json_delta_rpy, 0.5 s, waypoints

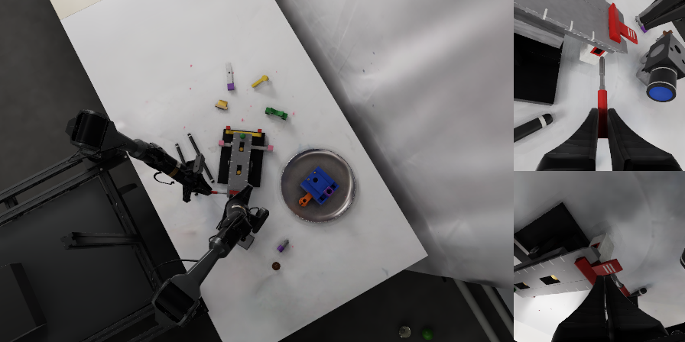R 309 -83 111, 12 40 -91, -86 -42 -29, 0. L 241 -3 58, 39 -70 -60, -49 -71 50, 9. Camera 310 -223 1442, 8 14 -99, 88 -48 0

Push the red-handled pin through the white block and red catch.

{"right": {"position": {"x": 0.1, "y": 0.0, "z": -0.6}, "rotation": {"roll": -0.1, "pitch": -0.4, "yaw": 0.4}}, "left": {"position": {"x": 0.5, "y": 2.9, "z": -2.0}, "rotation": {"roll": 1.0, "pitch": 0.0, "yaw": 0.3}, "grip": 0.00}}
